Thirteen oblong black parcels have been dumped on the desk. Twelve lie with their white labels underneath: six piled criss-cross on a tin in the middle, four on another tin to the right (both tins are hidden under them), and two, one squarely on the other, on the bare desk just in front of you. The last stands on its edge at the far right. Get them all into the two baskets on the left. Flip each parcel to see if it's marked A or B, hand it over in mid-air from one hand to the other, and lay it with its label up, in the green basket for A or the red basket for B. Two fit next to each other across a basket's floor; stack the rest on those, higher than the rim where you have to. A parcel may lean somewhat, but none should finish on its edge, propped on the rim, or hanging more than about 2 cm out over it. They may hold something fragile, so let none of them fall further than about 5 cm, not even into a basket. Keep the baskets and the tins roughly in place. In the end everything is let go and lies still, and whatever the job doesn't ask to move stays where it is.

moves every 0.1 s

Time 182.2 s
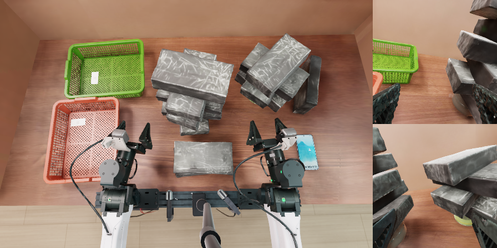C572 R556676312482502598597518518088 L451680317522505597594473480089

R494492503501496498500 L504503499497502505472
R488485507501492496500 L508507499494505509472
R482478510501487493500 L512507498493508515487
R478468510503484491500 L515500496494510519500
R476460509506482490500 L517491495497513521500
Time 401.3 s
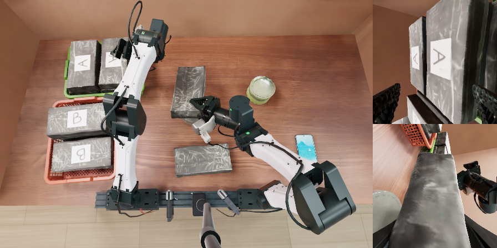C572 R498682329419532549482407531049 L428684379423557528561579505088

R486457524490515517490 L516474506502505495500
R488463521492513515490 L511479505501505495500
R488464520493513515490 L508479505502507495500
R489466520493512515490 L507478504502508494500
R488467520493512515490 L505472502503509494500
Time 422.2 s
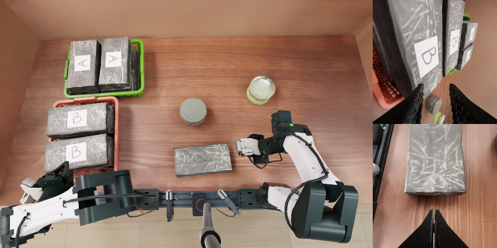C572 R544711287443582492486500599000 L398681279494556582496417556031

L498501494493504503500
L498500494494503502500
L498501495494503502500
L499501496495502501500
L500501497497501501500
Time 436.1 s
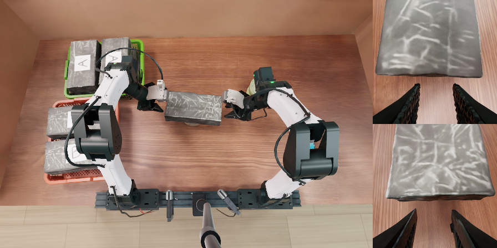C572 R532707328438578500509507599044 L472709336560579487490491401044

R518498490497511503540 L486460491506501501540
R517496492496513504539 L484456488506500501539
R518497490494515505519 L483453487506499501520
R518498491492517506505 L483452487507496499505
R517497491490518507500 L484452487506492497500
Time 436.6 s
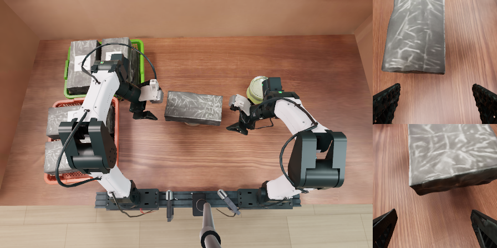C572 R535707321430572502522518596088 L469694329562578489491492401088

R515498495492515505500 L486462490505493498500
R513498497492516506500 L488467489503488495500
R512498498490517507500 L489470487501484492500
R512498499487519509500 L488469483500479489500
R511498502485519510500 L490468483500477488500
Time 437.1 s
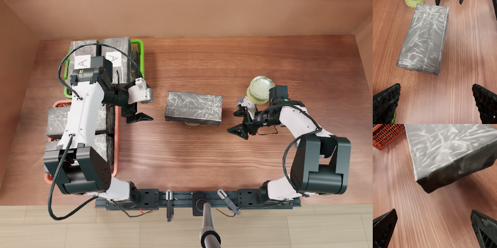C572 R536706317422562506535536586088 L467681325570571505508498400088

R510497505484519511500 L491470484500477487500
R509498507484519511500 L492472484499477487500
R507500509482518512500 L492475485499476486500
R506502509480518512500 L493476485500476486500
R506504511478517513500 L493478485499476486500
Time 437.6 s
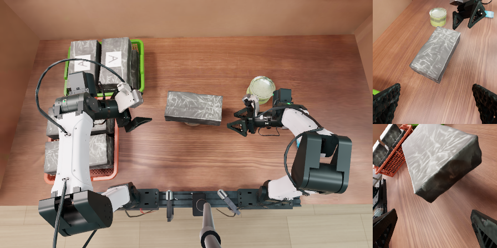C572 R535703319413548511541558570088 L465669322576558531536503407088

R506505511477517513500 L493479485499476486500
R506505513477516514500 L493483487499476486500
R505504513476515514500 L493485488499476485500
R507505509481512509500 L493493491495482488500
R507505509481511509500 L493496492494481488500
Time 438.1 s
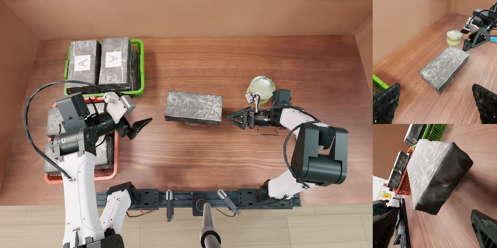C572 R533702323407533515536579549088 L464659320573542554558504419088

R507505510482511509500 L491498495497481490500
R507507509484510507500 L491499494496482492500
R507507508482510508500 L490500496497481492500
R507507509481510509500 L488502500498479492500
R507508508481509508500 L489505500497480493500
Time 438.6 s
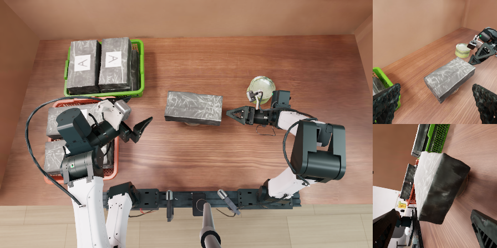C572 R532701326404522518527590535088 L463654318567529569571503430088

R507508507478509509500 L489504500498478492500
R507507509478510510500 L488504502500475492500
R507507508477510511500 L486506503501473491500
R507508505473509512500 L483507505501472491500
R507510504472508511500 L481509508498477494500
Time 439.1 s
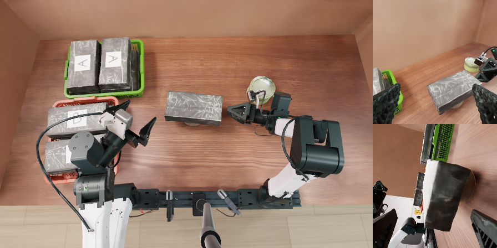C572 R532700328403510521514596522088 L464651316555516582583501444088

R508510505473508509500 L479510509495481496500
R508510505478507505500 L481507509496486499500
R509509506483507502500 L485506506498489500500
R509508508491507500500 L488505505498491501500
R509508509495507498500 L489505504498492501500
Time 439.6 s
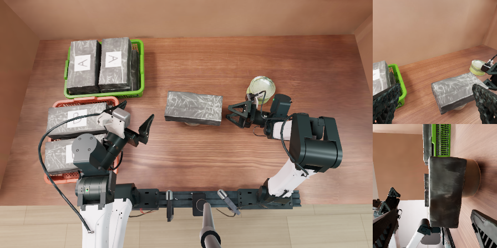C572 R531700328402505520506600505088 L461653318548516586588497452088

R509509509495507498500 L490504503499494501500
R509509509497507497500 L493504502499496501500
R509508510499506497500 L496503501
R507506508500505497500 L498502500
R504504506501503498500
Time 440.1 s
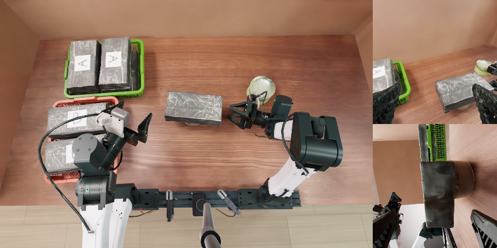C572 R533702329403507524507600499088 L459654319544518588590497456088

R502501505503502498500
R501500503
R501499502
hold
hold
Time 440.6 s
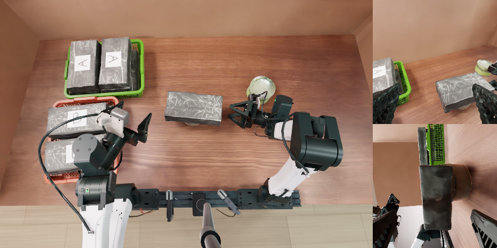C572 R534703330404508526509600500088 L459654319543518588590497456088

hold
hold
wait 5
R493499501
R487500501
R476505499495500501500
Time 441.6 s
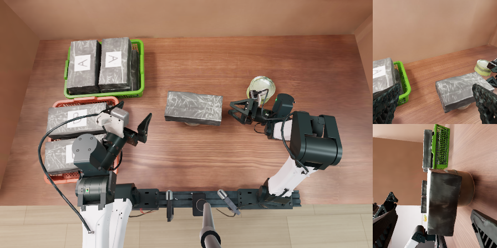C572 R533700332404507527510599512088 L459654319544518588590497456088

R467512494488500502500
R464515495485501502500
R467515498484502502500
R471513501486503501500
R473512503488503500500
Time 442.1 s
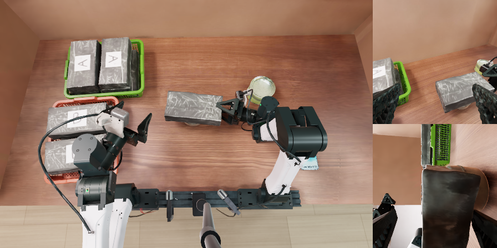C572 R520703332403507524508599506088 L459654319544518588590498456088

R478508504492503500500
R482505506495503500500
R489502506496503500460
R492501504496502500460
R494498502497502500460
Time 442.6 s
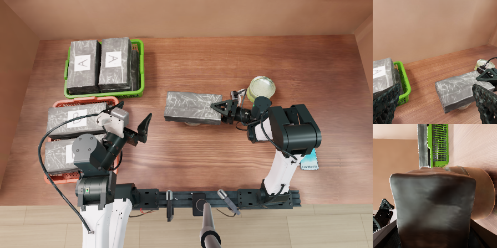C572 R516703333404508525508600503049 L459654319544518588590498456088

R494496501497501500460
R493493501498501500460
R493490500499501500460
R493482500
R494474500
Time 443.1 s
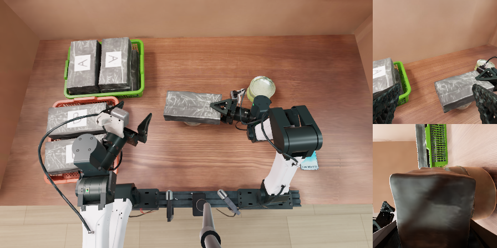C572 R515702334404509526509600499048 L459654319544518588590498456088

R491462501503500500490
R488453501507498500490
R479450504515496500490
R473450507522494499490
R469456507525493498490
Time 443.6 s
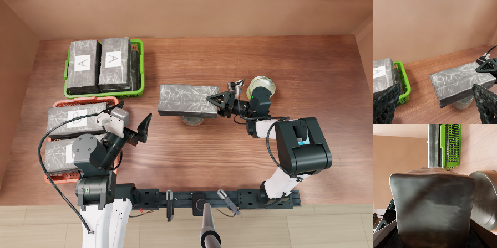C572 R510689335403508523510599508048 L459654319544518588590498456088

R468458507527493497490
R469458507530494498490
R470458507532494498490
R472460506532494498490
R474461505532494499490
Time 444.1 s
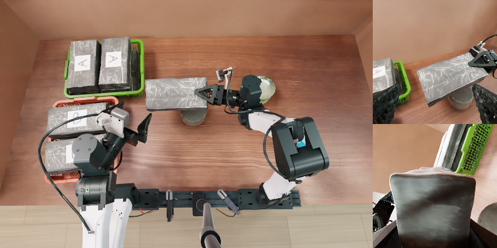C572 R499679339401507516512591539048 L459654319544518588590498456088

R476462504532494500490
R477466503531494500490
R479472502530494499490
R480477500530493499490
R482481499530493500490
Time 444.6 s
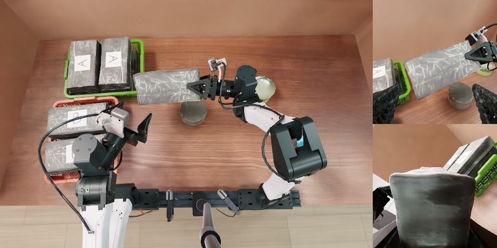C572 R493669341401504511510570571048 L459654319544518588590498456088

R483485498529492500490
R486489497527492501490
R488490496526493501490
R490492495541494499490
R491493495558496498490
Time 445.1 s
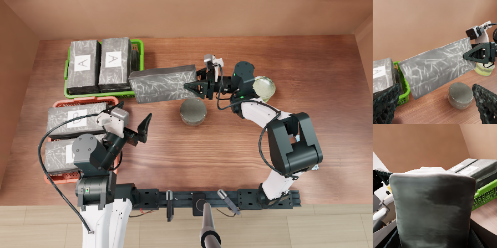C572 R491668342400502506506538592048 L459654319544518588590498456088

R492493495572497497490
R492494496579498497490
R492495496582498497490
R492494497584498496490
R492494497584498496490
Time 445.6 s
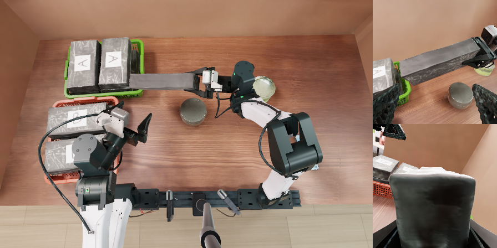C572 R491669343400504508504448585048 L459654319544518588590498456088

R492494496585498496490
R492493496586498497490
R492493496586498497490
R492493496562498498490
R492493496538498499490
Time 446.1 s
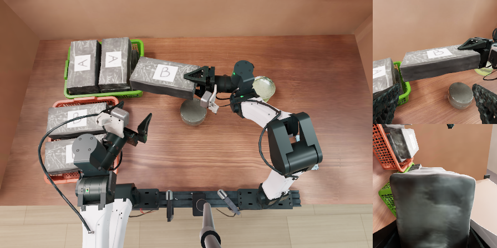C572 R491669344401504511497401510048 L459654319544518588590498456088

R492493496520498500490
R493493496510498500490
R493493496505498501490
R492493496503498501490
R494493496
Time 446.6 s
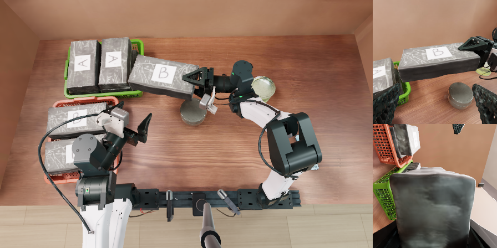C572 R490669344401503510497400498048 L459654319544518588590498456088

R497495498
R499497500
R500497500
R500498500
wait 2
L500500500490496479500
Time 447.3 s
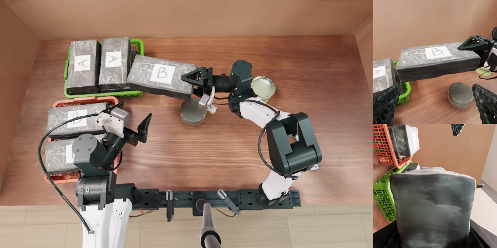C572 R489668344400503509497400497048 L459654319544518588590496456088

L500500500481492458500
L500500500473489440500
L500499501469487431500
L500499500467486427500
L501500500466486425500
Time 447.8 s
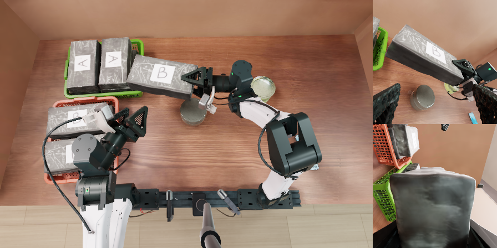C572 R489668344400503509497400498048 L459654319543516589567428482088

L506505507477488440500
L512511513486489455500
L516520519492488467500
L514524524494484472500
L510528527494482474500
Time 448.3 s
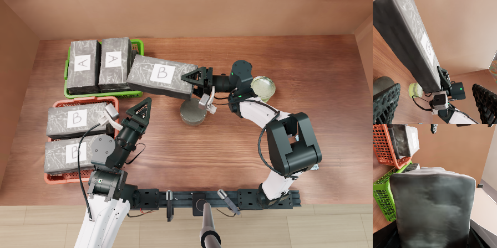C572 R489668344400503509497400498048 L467657324542504591522403494088

L506530527494481476500
L503528526495482479500
L503526524496483481500
L503521524496486485500
L503518524496489489500
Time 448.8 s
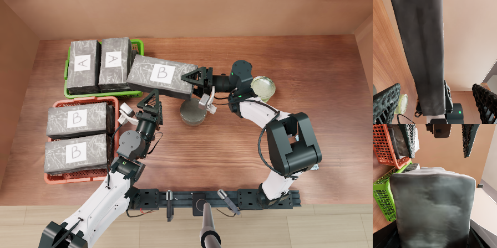C572 R489668344400503509497400498048 L472666335527498596500400498088

L502512525497493493500
L504503526499496495500
L505495528500498496500
L506485531503498496500
L505480526504499496500
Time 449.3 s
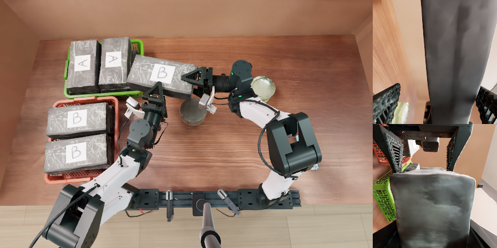C572 R489668344400503509497400498048 L473672345522503598497400503088

L505483520504499497500
L504484512504500497460
L503484509503500497460
L503488506502500498460
L502498504500501499460
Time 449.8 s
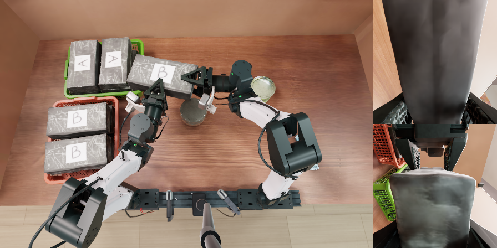C572 R489668344401503510497400498048 L473668348521498598495400499048

L502498504499500499460
L502498504499500500460
L502498504500500499460
R500499498501499500540 L502498503
R500499498502499500540 L502499503
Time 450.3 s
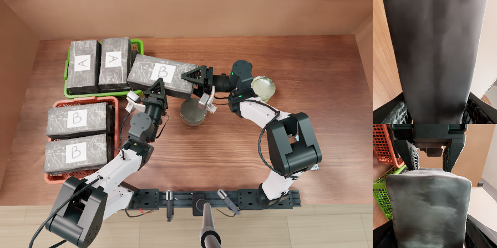C572 R489667344401502510498400497071 L474670348521501598496400502048

R499500498501499500531 L501497502
R500503500 L500487500504500498490
R500504501 L500487500504500499490
R500504502 L500487500504500499490
R500503502 L500487500504500499490
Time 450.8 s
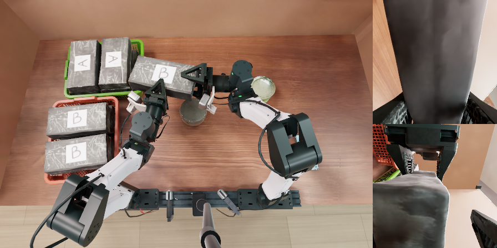C572 R489667343400502509498400496088 L474670349521502598496400503048

R510504501 L492489501503500499490
R520504501 L484493501
R533504498498502499500 L472498496500499500490
R544505497497503499500 L467503490498499501490
R534506496497503499500 L478507489497501501490
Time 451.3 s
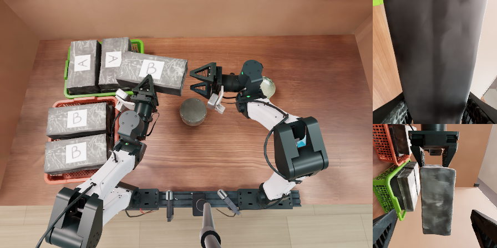C572 R497665343401502511498400495088 L464663349517496598494400497048

R531508493495505499500 L479516483494501502490
R532508490493507498500 L476526478491501503490
R538507491492510498500 L469525474491499503490
R540505492493512499500 L469520473493499502490
R539507492492513499500 L470521473493499502490
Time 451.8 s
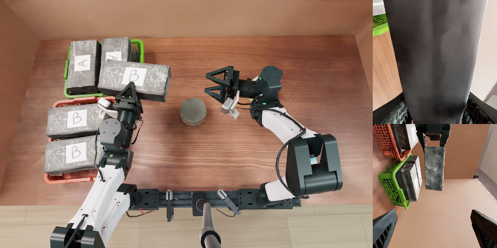C572 R510663339402503521496400499088 L449664342512502599494400502048

R539509493490514499500 L471523474492500503490
R538508493490515499500 L472524475492500503490
R537508494491516499500 L473524475492501502490
R536509496491516499500 L476524476492502502490
R536510497491517500500 L476524476492502502490
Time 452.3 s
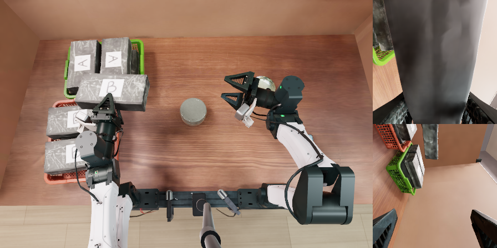C572 R524661335407506536496400508088 L432665332503507600495400507048

R536510497490518500500 L477524476492503501490
R532511497490517501500 L481522479492503501490
R531511498490517501500 L482519480493504501490
R531513499488518502500 L480514480494504501490
R529513500488517502500 L481508482496504502490
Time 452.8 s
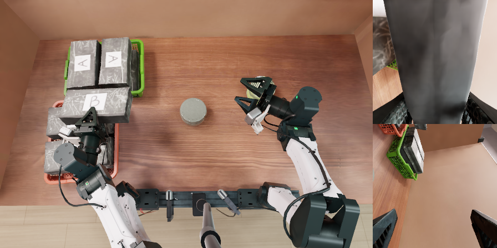C572 R535660332415509553498401514088 L417672322496516599493402516048

R527513500488517503500 L481502482497505502490
R527514500488518503500 L479499481497505503490
R526515500488518504500 L477503482497505502490
R524514501488518504500 L477502482497505503490
R522516502488517505500 L479501483498505503490
